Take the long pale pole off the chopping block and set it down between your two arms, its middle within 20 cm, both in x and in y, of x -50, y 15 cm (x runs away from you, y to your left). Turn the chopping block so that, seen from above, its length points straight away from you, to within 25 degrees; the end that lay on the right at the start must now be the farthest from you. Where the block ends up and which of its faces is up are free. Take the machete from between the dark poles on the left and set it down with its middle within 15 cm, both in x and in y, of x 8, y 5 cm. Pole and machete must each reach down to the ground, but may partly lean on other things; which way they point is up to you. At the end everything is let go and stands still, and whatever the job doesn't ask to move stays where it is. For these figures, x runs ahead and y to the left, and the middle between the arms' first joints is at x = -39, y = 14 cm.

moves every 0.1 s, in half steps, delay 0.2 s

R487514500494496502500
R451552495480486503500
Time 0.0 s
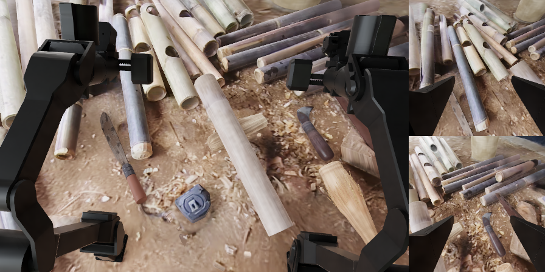C557 R566613362509562578599500488087 L450616371509564576599499490086

R404598483460470503500
R373630458443460501500
R364640430434454495500
R371632407433454488500
R397610397439458486500
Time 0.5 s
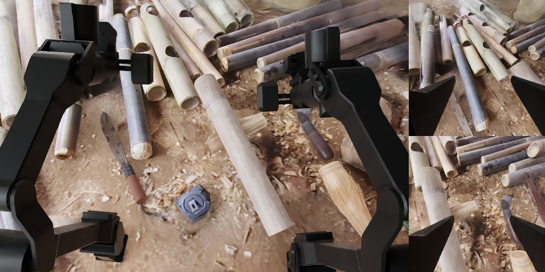C557 R543636354493586551599500514087 L450616371509564576599499490086

R429582406451466485500
R460548437470480490500
R485518474489492496500
R498504494
hold
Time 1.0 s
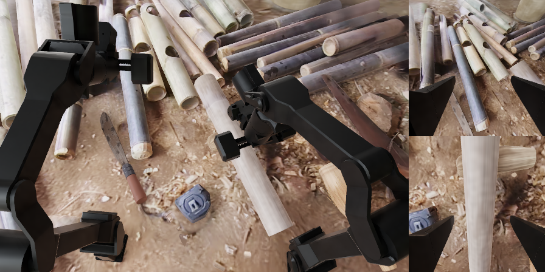C557 R526654336493598516593500538087 L450616371509564576599499490086

hold
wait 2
R498506504
R501518504499498498500
R499522506
R501522504
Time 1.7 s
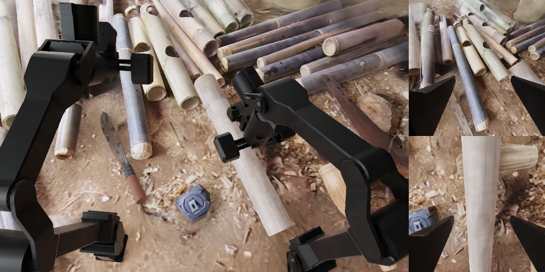C557 R526656337493598516593500537087 L450616371509564576599499490086

R501522504
R499522506
R498522504
R500522503497500500500
R500522503
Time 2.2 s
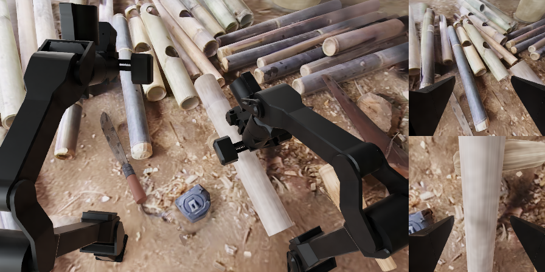C557 R526660338494599516593500538087 L450616371509564576599499490086

R498522504
R498524504
R498524504
R498524501
R498522501
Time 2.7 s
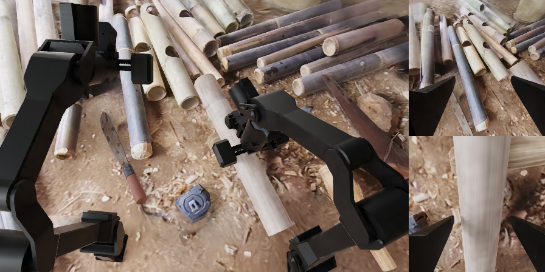C557 R526667339494599515593500538087 L450616371509564576599499490086

R498518501
R500516503
R500512503
R498510501
R499506498497498500460
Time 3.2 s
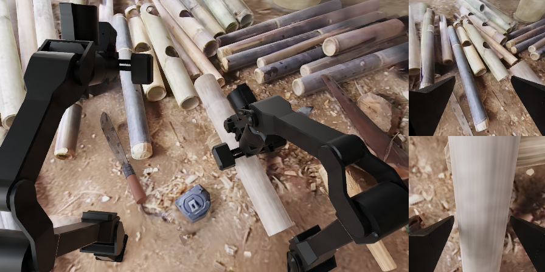C557 R526671339494599515593500538087 L450616371509564576599499490086

R500502500497498500460
R500500500500500500460
R500500500500500500460
R500500500500500500460
R501500502500500500460
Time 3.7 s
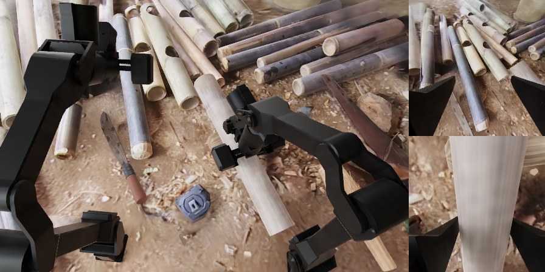C557 R525672339494599514592500539065 L450616371509564576599499490086

R500482500496502498490
R499462498495502496490
R478440494493510498490
R457430490490520497490
R442426489490530500490
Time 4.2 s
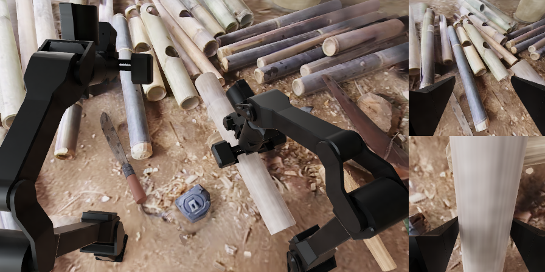C557 R524666339496599510593500537064 L450616371509564576599499490086

R438430487490532500490
R444444490493528500490
R456454491493522500490
R478476497496510501490
R492492499
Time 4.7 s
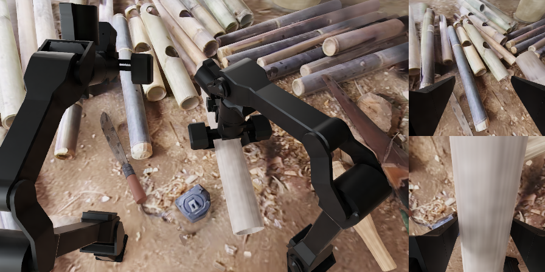C557 R511650336498600503599501513064 L450616371509564576599499490086

hold
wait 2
R498500497
R493500490500504500490
R487504480500508500490
R483504471500512500490
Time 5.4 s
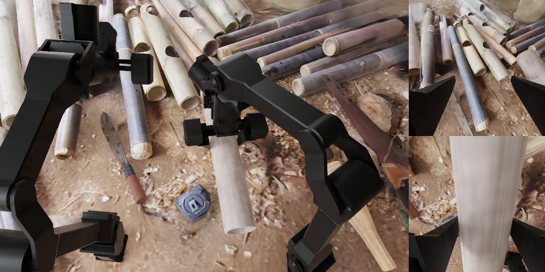C557 R509650335498600502599501511064 L450616371509564576599499490086

R478508461500514500490
R475510454501516502490
R473512445498518501490
R474514439498522501490
R475514434498524501490
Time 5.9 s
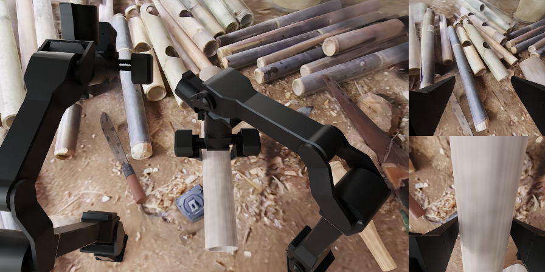C557 R504652325499600502600502499064 L450616371509564576599499490086

R478518429500526503490
R483520425498526501490
R488522424498526501490
R492522423498528501490
R496522422498528501490
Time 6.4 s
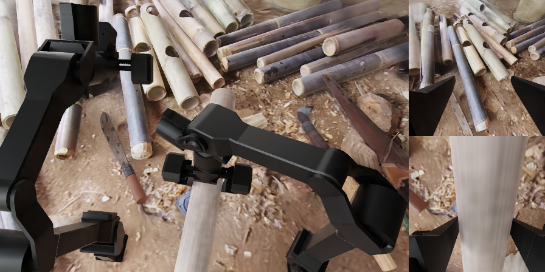C557 R499656307498600502597502477064 L450616371509564576599499490086

R502522426498528501490
R507524430498526501490
R512524433498524501490
R514522439498524501490
R516522445498524501490
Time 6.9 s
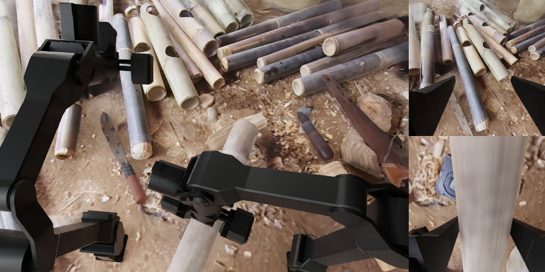C557 R499661290498600502590503457064 L450616371509564576599499490086

R515520451498520501490
R516518458497518500490
R515514466497516500490
R513512475500514500490
R510510480500510500490
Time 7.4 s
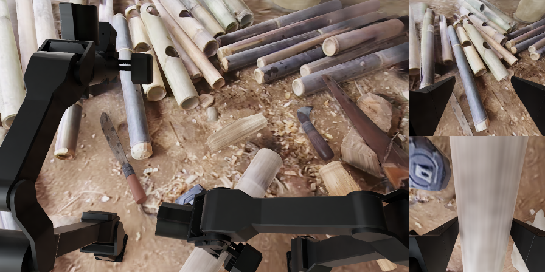C557 R504667277498600501580502440064 L450616371509564576599499490086

R506506488
R502502496
hold
hold
hold
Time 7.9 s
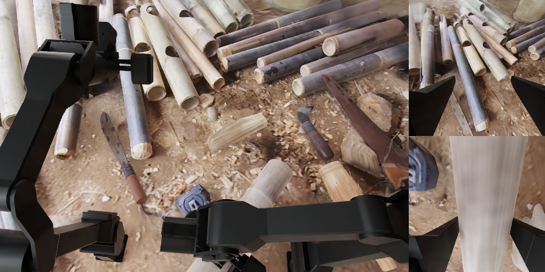C557 R505668274498600501578502437064 L450616371509564576599499490086

hold
R500502500
R500506500
R500510500
R500510500
R500508500
R500508500
R500508500
R500510500
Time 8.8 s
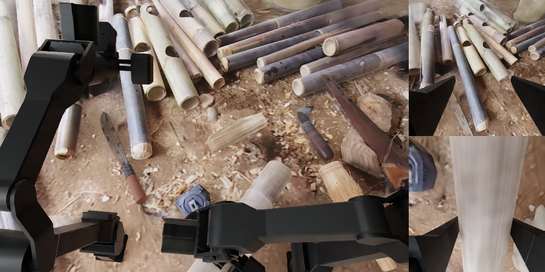C557 R505670274497600501578503437064 L450616371509564576599499490086

R500510500
R500506500
R500508500
R500508500
R500510500
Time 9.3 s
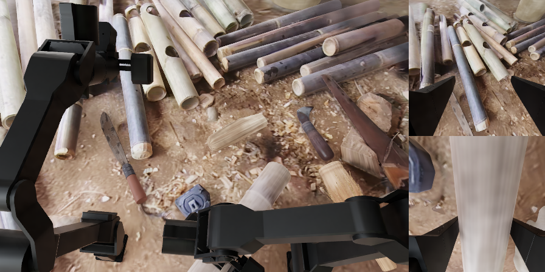C557 R505672274497600501578503437064 L450616371509564576599499490086

R500510500
R498508501
R498508501
R500508500
R500510500
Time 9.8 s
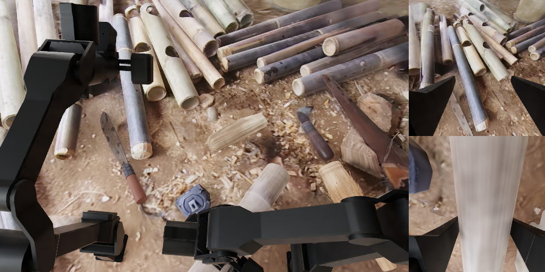C557 R505674274497600501577503437064 L450616371509564576599499490086

R500510500
R502508499
R500508500
R500508500
R500508500
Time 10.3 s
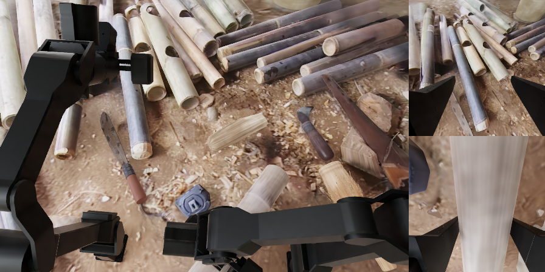C557 R505676274497600501577503437064 L450616371509564576599499490086

R499508498
R500510500
R500506500
R500506500
R500510500
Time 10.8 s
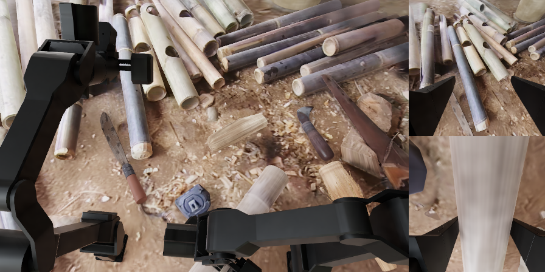C557 R505678274497600501578503437064 L450616371509564576599499490086

R500508500
R500506500
R500500500
R500500500
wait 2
R498500501500500500523
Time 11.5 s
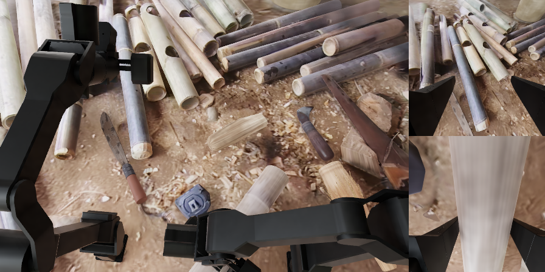C557 R505679274498600501578502437064 L450616371509564576599499490086

R500500500500500500523
R500500500500500500522
hold
R500482500
R502464499
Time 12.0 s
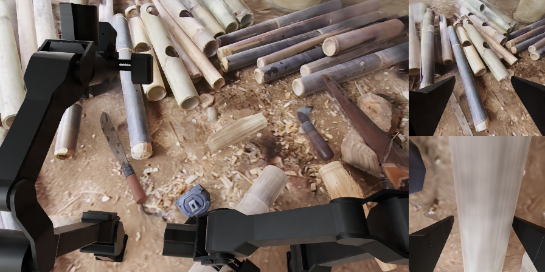C557 R504679274497600501578503437086 L450616371509564576599499490086

R503442500
R503428500
R503430500
R504438499
R502466499
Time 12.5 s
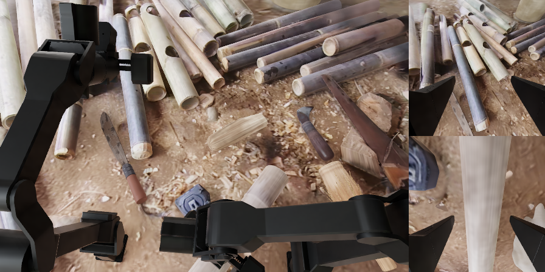C557 R505665274497600501578502437086 L450616371509564576599499490086

R503488500
hold
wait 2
R498500504
R488496517500502500500
R476492538500506500500
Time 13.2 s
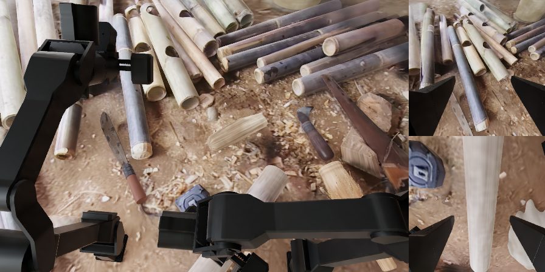C557 R505661275497600501577503437086 L450616371509564576599499490086

R466490561501510502500
R462488582501512502500
R463488603500512500500
R470492626502514499500
R482496645502516499500
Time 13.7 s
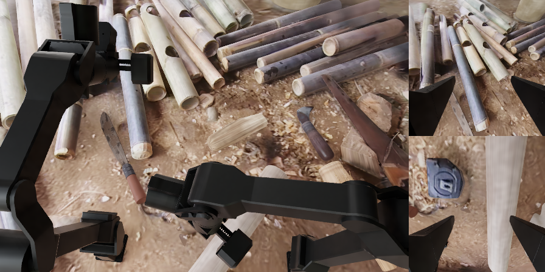C557 R497658291497600502572503430086 L450616371509564576599499490086

R498502660502516499500
R520506668502516499500
R543512669502516499500
R560516665500516500500
R576520653500514500500
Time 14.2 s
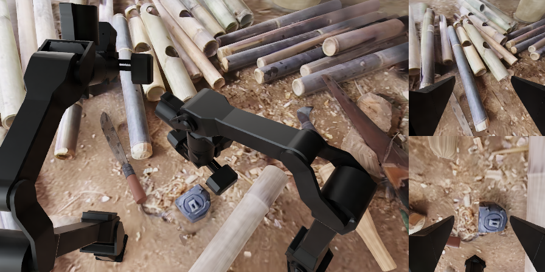C557 R498659331498600503561503421086 L450616371509564576599499490086

R587522635500514500500
R590522612500512497500
R582520588500510497500
R564516562500506500500
R539510535
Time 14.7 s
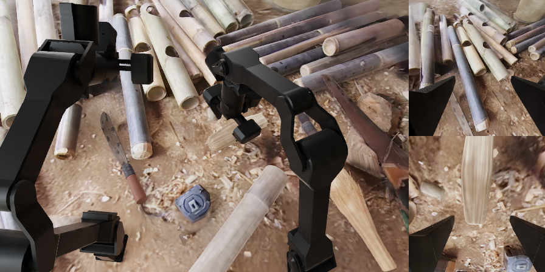C557 R517664361500600503552503415086 L450616371509564576599499490086

R515504514
hold
hold
hold
hold
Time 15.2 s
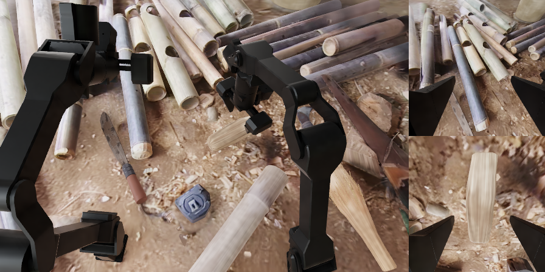C557 R525666367500600503551502414086 L450616371509564576599499490086

R500508500
R500516500500502500500
R499522498
R499524498
R497522500
R500522500
R499520498
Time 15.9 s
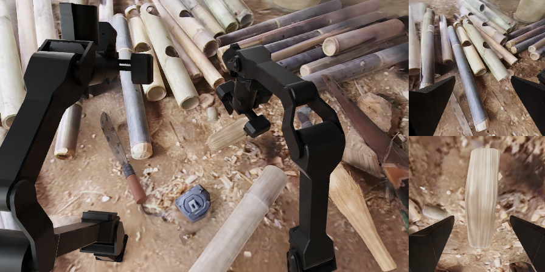C557 R524671367500600503550503414086 L450616371509564576599499490086

R500522500
R500522500
R499522498
R498520501
R499522498
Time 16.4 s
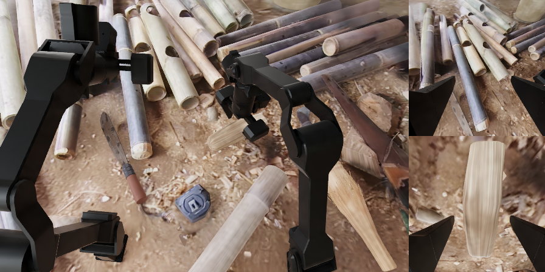C557 R524676367500600503550503414086 L450616371509564576599499490086

R500520500
R500518500
R499512498
R499510498
R500506500500502500460
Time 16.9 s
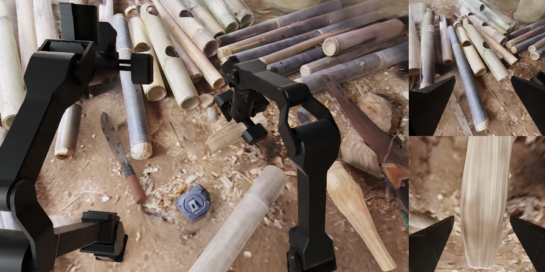C557 R524680367500600503550503414086 L450616371509564576599499490086

R500504500500502500460
R502502499500502500460
R502500499500500500460
R500502497499500498460
R499502498499500498460
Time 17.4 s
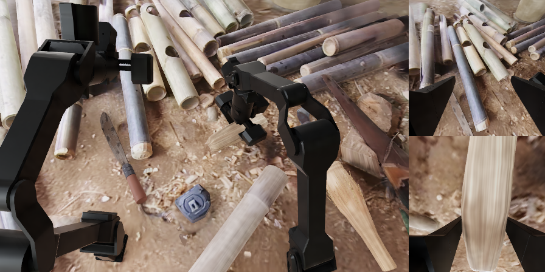C557 R524681368500600503549503413056 L450616371509564576599499490086

R499486498
R500470500
R513458510
R526454521
R521472517
